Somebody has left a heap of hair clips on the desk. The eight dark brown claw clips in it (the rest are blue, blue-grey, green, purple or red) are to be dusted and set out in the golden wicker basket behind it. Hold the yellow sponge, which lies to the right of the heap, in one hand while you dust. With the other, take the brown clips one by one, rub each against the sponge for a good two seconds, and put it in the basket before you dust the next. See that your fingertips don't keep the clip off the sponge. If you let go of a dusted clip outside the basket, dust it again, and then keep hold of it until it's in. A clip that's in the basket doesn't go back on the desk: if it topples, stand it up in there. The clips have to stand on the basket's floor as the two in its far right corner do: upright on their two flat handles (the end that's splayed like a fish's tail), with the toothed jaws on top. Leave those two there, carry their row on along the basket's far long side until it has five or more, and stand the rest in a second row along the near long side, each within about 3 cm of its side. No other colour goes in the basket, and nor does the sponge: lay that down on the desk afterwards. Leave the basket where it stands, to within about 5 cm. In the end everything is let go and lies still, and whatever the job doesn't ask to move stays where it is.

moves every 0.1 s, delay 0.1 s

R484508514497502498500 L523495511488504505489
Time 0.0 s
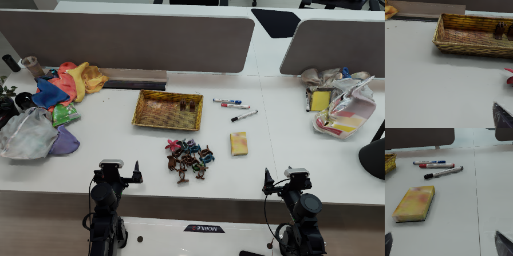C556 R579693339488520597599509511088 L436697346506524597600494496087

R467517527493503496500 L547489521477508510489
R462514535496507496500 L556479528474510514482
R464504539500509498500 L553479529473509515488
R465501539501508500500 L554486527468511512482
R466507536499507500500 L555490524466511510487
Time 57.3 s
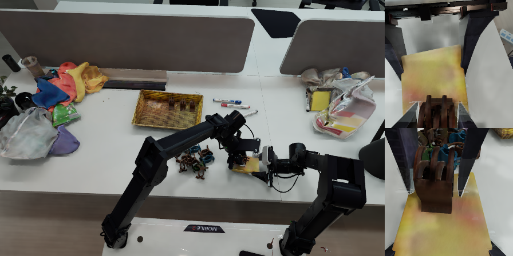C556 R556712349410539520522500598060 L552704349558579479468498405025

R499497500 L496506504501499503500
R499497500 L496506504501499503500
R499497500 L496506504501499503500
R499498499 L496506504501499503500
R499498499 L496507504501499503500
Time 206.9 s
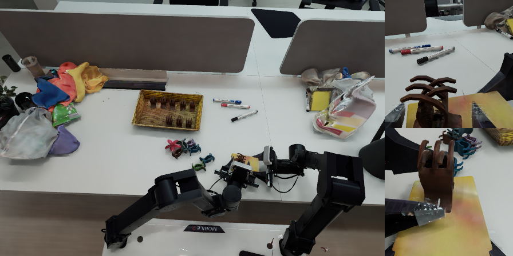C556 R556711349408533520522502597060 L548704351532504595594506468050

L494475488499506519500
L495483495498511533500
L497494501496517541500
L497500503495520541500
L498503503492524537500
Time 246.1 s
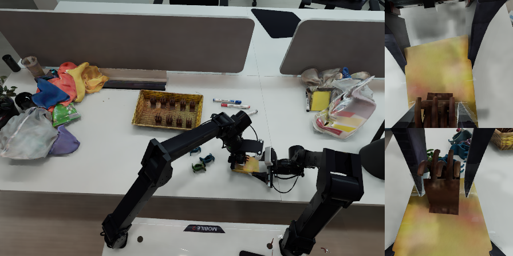C556 R556711349406529520521501598060 L551705351548587486470501405025

R499498500 L498502497
R499498501 L499502496
R499497501 L499502496
R499497500 L499502496
R499497500 L499502496
R499497501 L499502496
R499497501 L499502496
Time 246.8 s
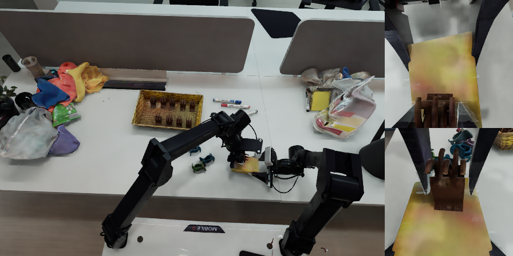C556 R556711349406529520521501598060 L551705351548587486470501405025

R500497501 L499502497
R500497501 L499502497
R500497501 L499501498
R500497501 L499502498
R500497501 L499501498
R500497501 L499501498
R500497501 L499502498
R500497501 L499502498
R500498501 L499502498
R499498501 L499502498
R499498501 L492486502499497502500
R500498501 L485471506499493503500
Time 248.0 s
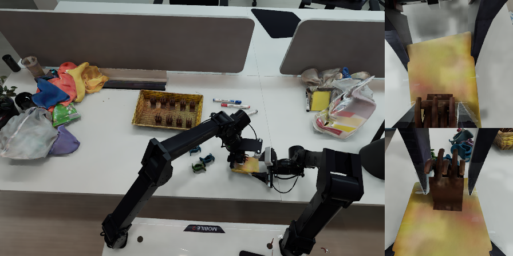C556 R556711349406529520521501598060 L550705351547587485470500405025

L466469517498484506500
R501502500 L451473525498477507500
R500503500 L442482532498472508500
R500503499 L442490532499471507500
R500503499 L442496531499471506500
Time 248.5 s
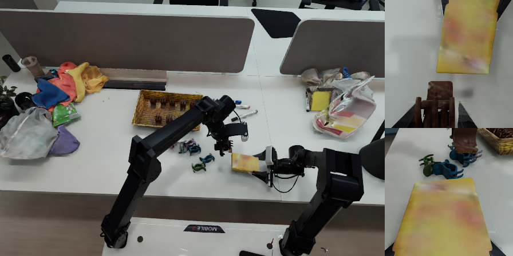C556 R556710349406527520521501598060 L529695363539592497503495400025

R500503499 L443496532501471505500
R500503499 L444495534502470503500
R500503499 L444495534503469503500
R500503499 L444495534504469502500
R500503499 L444495534504469501500
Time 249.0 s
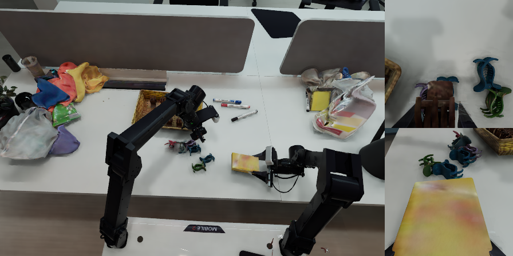C556 R556710349406527520521501598060 L502695378528595514547499412025

R501503500 L443495534505469500500
R501503500 L443495534506469499500
L443495534507469498500
L443495534507469498500
L443495534508469496500
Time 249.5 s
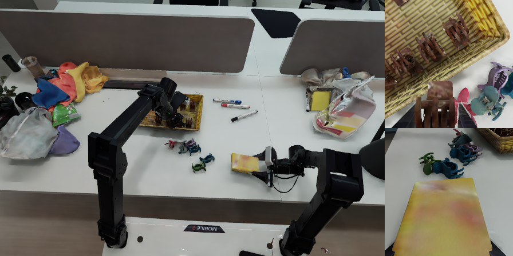C556 R556710349406528520521501598060 L478696392519594529580503440025

L443495534508469496500
L445499533509471495500
L448504532509472495500
L463507525507479495500
L475505518506486497500
